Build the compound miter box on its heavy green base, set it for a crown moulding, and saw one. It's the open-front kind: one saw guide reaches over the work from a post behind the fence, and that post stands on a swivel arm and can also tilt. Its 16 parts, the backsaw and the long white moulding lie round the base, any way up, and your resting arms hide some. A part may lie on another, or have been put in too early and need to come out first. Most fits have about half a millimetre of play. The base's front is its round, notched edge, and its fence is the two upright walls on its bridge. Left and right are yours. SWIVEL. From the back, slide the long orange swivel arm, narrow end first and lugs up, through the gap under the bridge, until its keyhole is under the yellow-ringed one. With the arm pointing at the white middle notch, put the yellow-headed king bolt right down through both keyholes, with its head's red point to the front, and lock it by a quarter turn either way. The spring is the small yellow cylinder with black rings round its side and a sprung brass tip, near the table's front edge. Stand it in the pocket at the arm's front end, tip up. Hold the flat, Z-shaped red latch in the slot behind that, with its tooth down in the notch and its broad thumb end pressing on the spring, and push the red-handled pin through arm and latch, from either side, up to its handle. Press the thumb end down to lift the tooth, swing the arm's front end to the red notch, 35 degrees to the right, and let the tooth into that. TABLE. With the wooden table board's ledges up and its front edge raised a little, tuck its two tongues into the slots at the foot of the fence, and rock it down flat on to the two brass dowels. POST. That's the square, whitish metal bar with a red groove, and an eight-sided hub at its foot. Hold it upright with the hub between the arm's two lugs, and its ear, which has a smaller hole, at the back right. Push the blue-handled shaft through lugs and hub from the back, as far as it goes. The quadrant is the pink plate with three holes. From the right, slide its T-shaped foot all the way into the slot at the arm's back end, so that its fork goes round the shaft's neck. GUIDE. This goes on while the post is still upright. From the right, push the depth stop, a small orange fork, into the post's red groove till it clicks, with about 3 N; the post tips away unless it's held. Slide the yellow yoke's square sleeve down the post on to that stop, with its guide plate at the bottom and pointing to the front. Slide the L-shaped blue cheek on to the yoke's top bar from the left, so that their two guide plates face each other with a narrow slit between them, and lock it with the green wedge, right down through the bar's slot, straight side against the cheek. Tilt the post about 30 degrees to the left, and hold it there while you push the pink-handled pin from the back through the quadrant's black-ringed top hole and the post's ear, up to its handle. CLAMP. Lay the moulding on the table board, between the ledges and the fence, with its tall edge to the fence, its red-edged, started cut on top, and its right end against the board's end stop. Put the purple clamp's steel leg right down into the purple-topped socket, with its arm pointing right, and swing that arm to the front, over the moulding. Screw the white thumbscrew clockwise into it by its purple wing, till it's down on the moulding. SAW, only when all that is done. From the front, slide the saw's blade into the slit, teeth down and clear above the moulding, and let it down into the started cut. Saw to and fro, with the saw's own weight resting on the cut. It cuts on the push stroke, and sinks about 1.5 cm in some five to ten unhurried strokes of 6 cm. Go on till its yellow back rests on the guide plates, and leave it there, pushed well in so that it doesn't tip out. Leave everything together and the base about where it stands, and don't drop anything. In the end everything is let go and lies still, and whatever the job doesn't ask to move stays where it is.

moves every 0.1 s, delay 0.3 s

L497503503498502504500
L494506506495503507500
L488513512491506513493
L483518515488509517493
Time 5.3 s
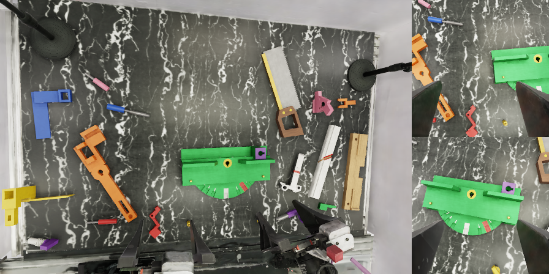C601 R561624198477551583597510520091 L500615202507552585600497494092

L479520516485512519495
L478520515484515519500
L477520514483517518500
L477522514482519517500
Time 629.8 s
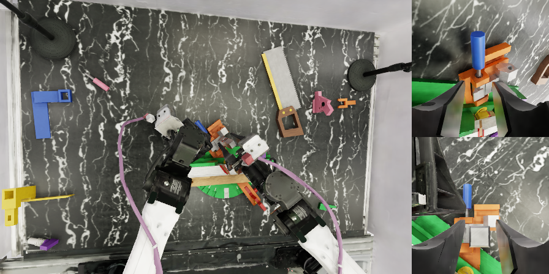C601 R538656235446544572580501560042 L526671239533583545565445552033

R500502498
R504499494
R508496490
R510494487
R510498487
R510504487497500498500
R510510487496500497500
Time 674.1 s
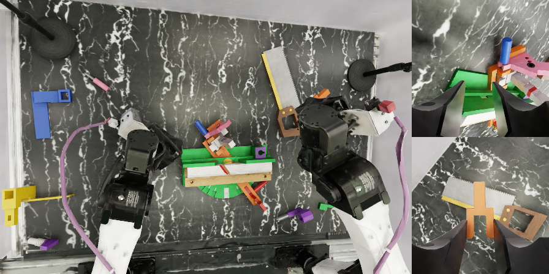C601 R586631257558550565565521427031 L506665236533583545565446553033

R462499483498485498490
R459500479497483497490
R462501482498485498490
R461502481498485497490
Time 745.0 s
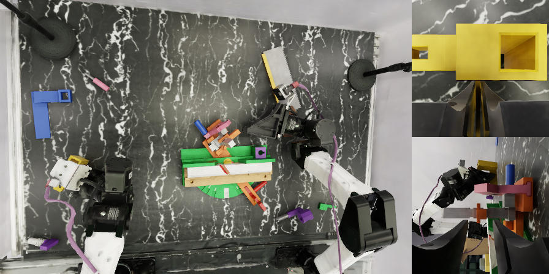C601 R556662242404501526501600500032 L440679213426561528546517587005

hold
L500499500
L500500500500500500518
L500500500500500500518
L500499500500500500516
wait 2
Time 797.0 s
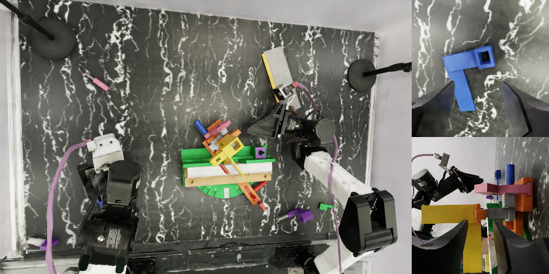C601 R556662242404501526501600500032 L462663219465585540594529521059

L504503494477525502500
L504504495477525502500
L504505495477525501500
L503505496476526500500
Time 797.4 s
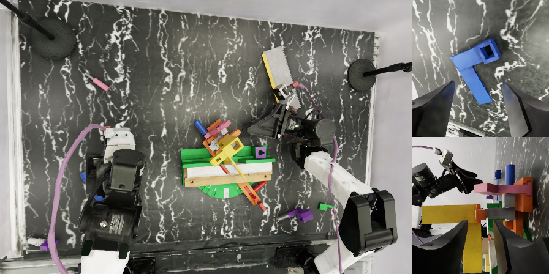C601 R556662242404501526501600500032 L462662219467589531593536496059

L503506496476526500500
L503506496476526499500
L503508495477525498500
L503508495477525497500
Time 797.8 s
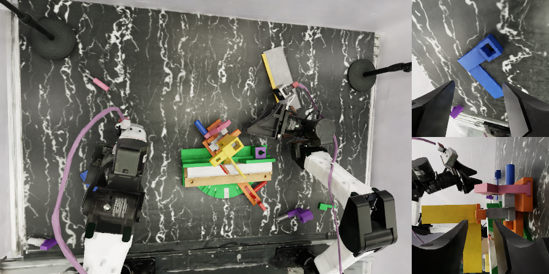C601 R556662242404501526501600500032 L463663220470593522588536470059

L503510496477525497500
L502511496476525496500
L502513496476525495500
L502515495476525495500
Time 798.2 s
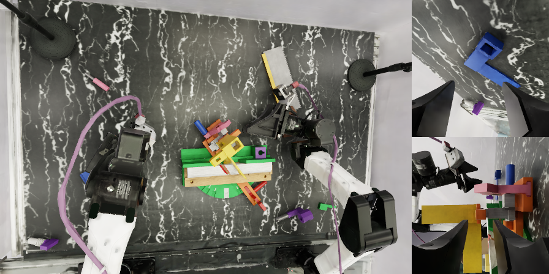C601 R556662242404501526501600500032 L463664221472595512579530446059

L501516494477524494500
L501516493480521494500
L501514492483516494500
L501512491487512494500
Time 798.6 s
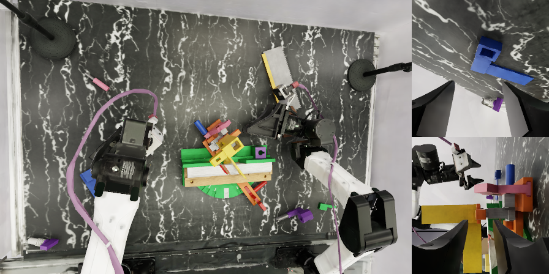C601 R556662242404501526501600500032 L464668222474596502565519426059

L501512492489508495500
L500512492490506495500
L499515491490505496500
L499515491490504496500
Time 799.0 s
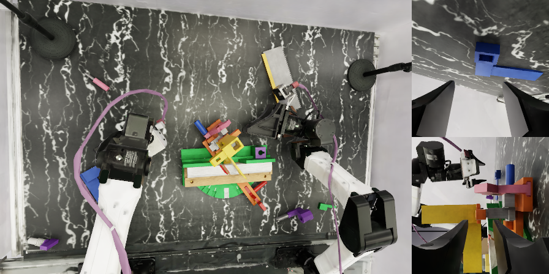C601 R556662242404501526501600500032 L464670221474597496554511417059

L499512491492503496500
L500510491493502496500
L500509491493501496500
L500509491494500496500
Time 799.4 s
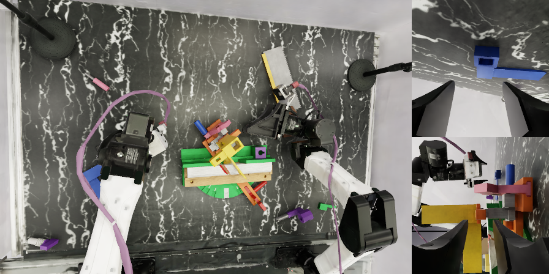C601 R556662242404501526501600500032 L463672221474596494551508414059

L500509491494500496500
L500508491494500497500
L500506492495500498500
L501504492496500499500
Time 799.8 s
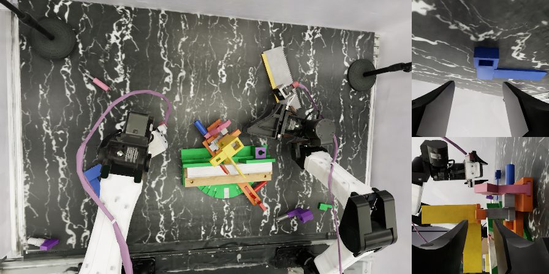C601 R556662242404501526501600500032 L463673221476597493550506414059

L500502493497500499500
L499500496
L499499498
L499498500
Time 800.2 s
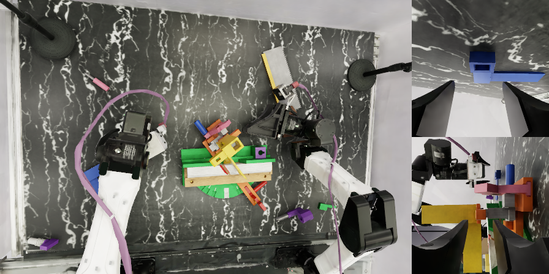C601 R556662242404501526501600500032 L464675219478597489550502414059

hold
hold
hold
hold
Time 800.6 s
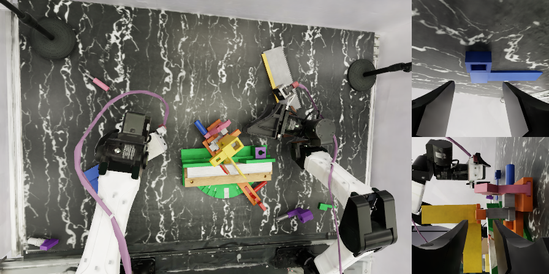C601 R556662242404501526501600500032 L463675219478597488550501414059

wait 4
L498507500
L496513499
L496514499
L496516500
L497516504
L498516504
L498513504
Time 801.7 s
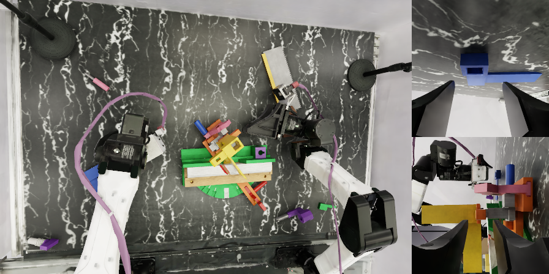C601 R556662242404501526501600500032 L462677217478597486551499414059

L498513505
L498514504
L498515503
L498516502
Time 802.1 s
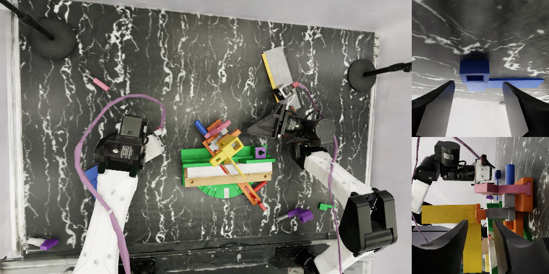C601 R556662242404501526501600500032 L462680217478597487551500414059

L499514503
L499512503
L499509503
L500508503
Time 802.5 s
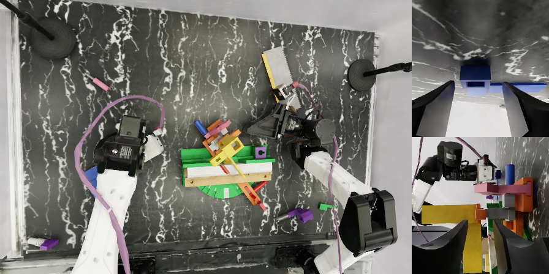C601 R556662242404501526501600500032 L461682217479597488551500414059

L500507502
L500507502
L500507502
L500505501
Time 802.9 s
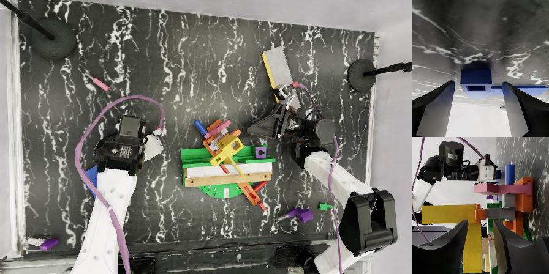C601 R556662242404501526501600500032 L461683217479597488551501414059

L500502501
hold
hold
hold
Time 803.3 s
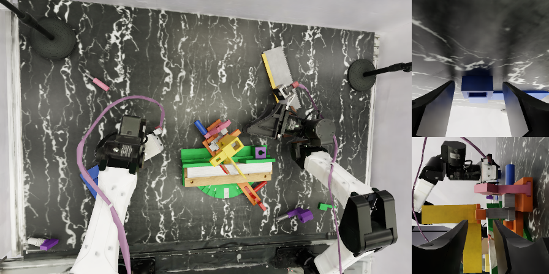C601 R556662242404501526501600500032 L461685217479597488551501414059

L500499500500500500460
L500499500500500500460
L499499500500500500460
L500499500500500500467
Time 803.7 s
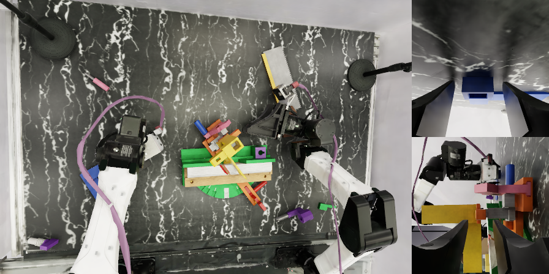C601 R556662242404501526501600500032 L461685217479597488551501414049

L500499500500500500467
L500499500500500500467
hold
hold
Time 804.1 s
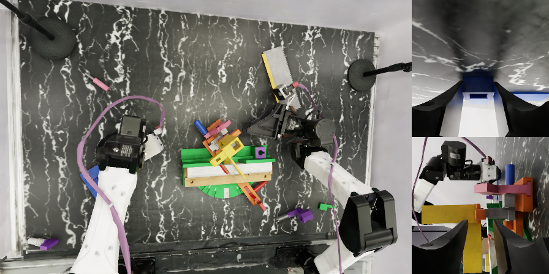C601 R556662242404501526501600500032 L461685217479597489550501414034

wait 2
R505488501502502499500 L501486501
R510476501505504499500 L502474502501499500490
R502463492511507496500 L508456505507497496490
R493451483518510494500 L515440510513495493490
R488454473522511492500 L521439510518493490490
R486466467522510491500 L526443511520492488490
R486485469517507491500 L524458508517492489490
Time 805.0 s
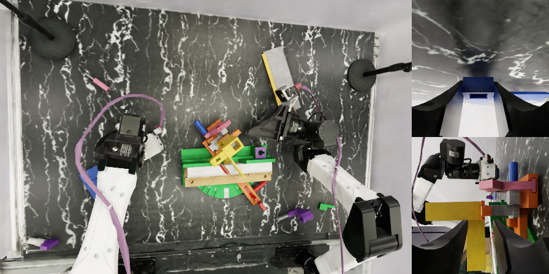C601 R557656240405502530503600504032 L462679218480597490551502414034

R491498468513505491500 L525471507514492488490
R495502467512503490500 L527476509514493488490
R497500460512501489500 L529476512517493487490
R489488462514500488500 L533472516521493484490
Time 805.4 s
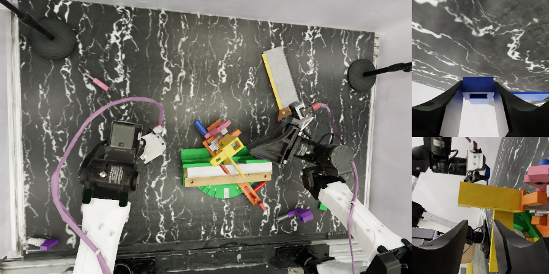C601 R552646229406502535511597523032 L466666221489599504557510418034

R481479465515499487500 L537470517524493482490
R483484477512500490500 L532477514519494484490
R485491484508501490500 L534477515520495483490
R488498491505503490500 L537477518521495481490
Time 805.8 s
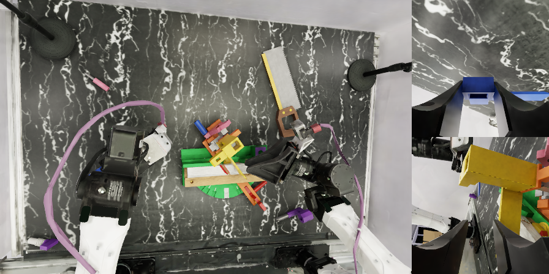C601 R549642217407507535520592535032 L472661223499599516563513423034

R492503495501503492500 L541475518523495478490
R494499497502502495500 L545468519525496475490
R498496501503502498500 L546464520526497474490
R500496504503502499500 L547463520526498473490
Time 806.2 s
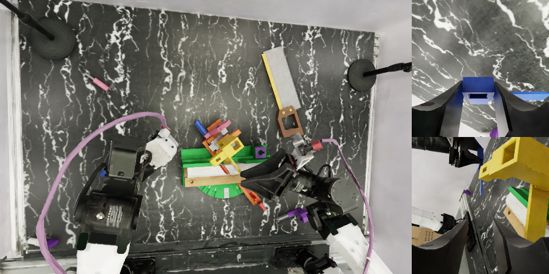C601 R544639212407513535527587541032 L479657224510595529568515428034

R499494503503501499500 L548463518526500472490
R499494502 L549462517525501471490
R499493502 L549460514525503471490
R498492501 L549457513526504470490
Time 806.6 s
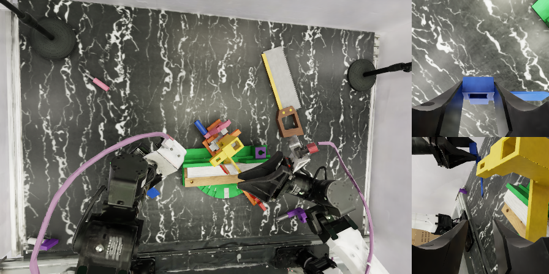C601 R544640212408514536529587540032 L488651226526585546573513433034

R498493501 L548456509526505470490
R499497500 L547455506525507470490
L547454502525509470490
L547454499526510470490
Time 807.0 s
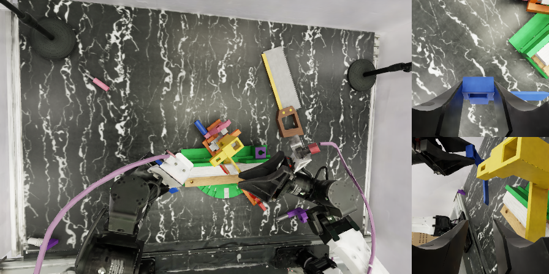C601 R544638212408514537530586542032 L498646225543570557575508434034

L548458495525512470490
L549460492526514470490
L548465497524513473490
L545470501522512477490
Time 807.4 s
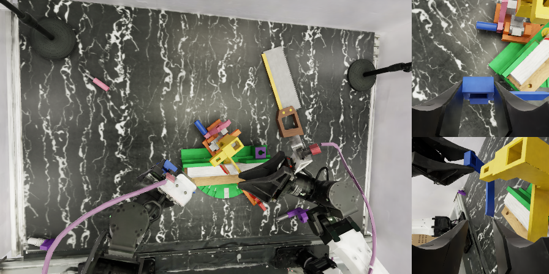C601 R544638212408514537530585543032 L507642222559550563573501431034

L540470505519510481490
L534472507518508484490
L525474506514506487490
L521478505512505490490
